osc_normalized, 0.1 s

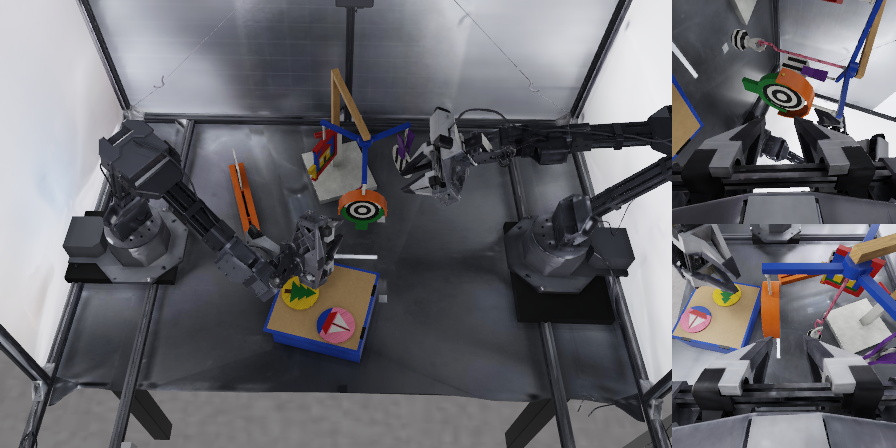R 20 -117 267, 3 80 -60, 100 -1 4, 35. L -70 17 218, 78 -55 -31, 37 -1 93, 33. Camera -742 4 1206, 57 1 -82, 3 -100 0

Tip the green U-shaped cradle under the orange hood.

[-0.014, -0.009, -0.079, 0.094, -0.001, 0.012, -0.27, 0.000, 0.000, 0.000, 0.000, 0.000, 0.000, -0.14]
